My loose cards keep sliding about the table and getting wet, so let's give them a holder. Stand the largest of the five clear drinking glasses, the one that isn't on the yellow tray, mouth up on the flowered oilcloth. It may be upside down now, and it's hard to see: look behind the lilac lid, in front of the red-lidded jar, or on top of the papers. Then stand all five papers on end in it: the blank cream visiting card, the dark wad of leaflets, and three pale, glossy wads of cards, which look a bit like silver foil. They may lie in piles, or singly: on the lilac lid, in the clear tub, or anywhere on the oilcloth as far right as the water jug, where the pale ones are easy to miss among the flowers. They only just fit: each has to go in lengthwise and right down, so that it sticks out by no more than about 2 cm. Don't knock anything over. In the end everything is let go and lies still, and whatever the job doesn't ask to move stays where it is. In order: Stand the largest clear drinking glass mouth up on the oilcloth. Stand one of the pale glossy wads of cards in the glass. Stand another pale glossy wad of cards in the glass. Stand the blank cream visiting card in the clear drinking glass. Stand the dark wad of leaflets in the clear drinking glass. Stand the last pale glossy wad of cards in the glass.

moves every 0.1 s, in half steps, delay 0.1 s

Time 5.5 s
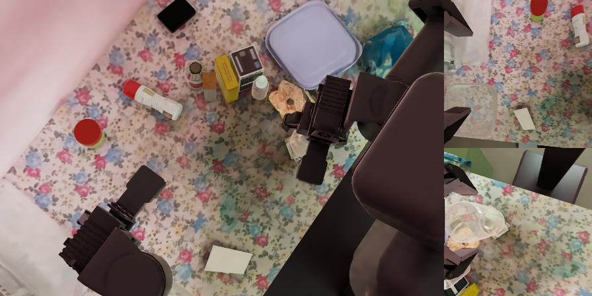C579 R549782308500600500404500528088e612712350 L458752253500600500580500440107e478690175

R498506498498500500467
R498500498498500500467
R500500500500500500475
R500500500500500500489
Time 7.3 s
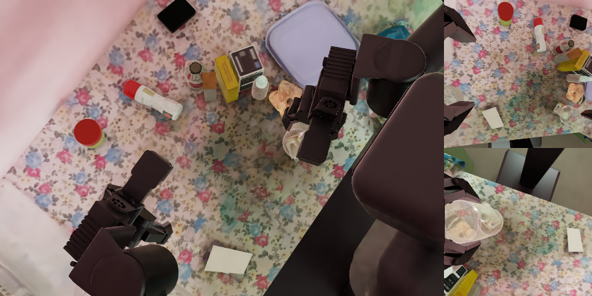C579 R544770305489597477405497531067e623706353 L470752269519595526580500440094e483698176

R472480507468510517490 L541504535532498475500
R474482506468510517490 L543504529532498475500
R474482506468510517490 L538506521530498475500
R474484506468510517490 L540506519530498473500
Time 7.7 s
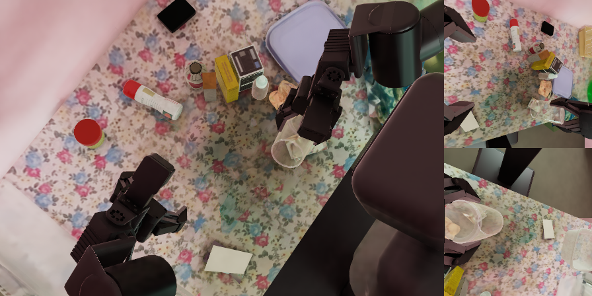C579 R538766304476586455407494537067e631703353 L478751277534582547580501439094e490704173

R474484506468508517490 L538508513530498473500
R476486504468508515490 L538508511530498475500
R474486504468508515490 L536508509530496475500
R472484503468508517490 L536506507530496473500
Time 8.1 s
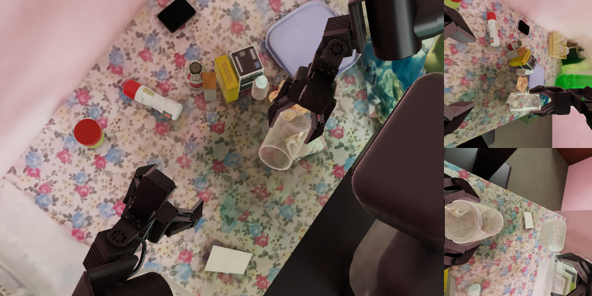C579 R533762304465570438410493543067e635703351 L486750281547562563580502440094e498709170

R472484503468510517490 L536508505530498473500
R472484501466510517490 L536508505530498475500
R472484501466508517490 L536506505530498473500
R472484501466508517490 L536506505530498473500
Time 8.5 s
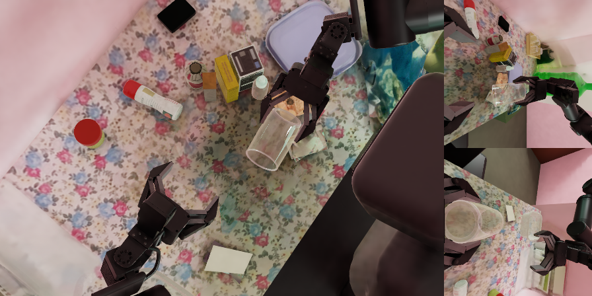C579 R528758304454548426413493549067e636706347 L494750283556537574580501440094e507715170

R472482499466508517490 L536506505530498475500
R472484499466508515490 L536504505528498475500
R482490500480506508490 L522506504516498484500
R484492500484504508490 L518506504514498486500
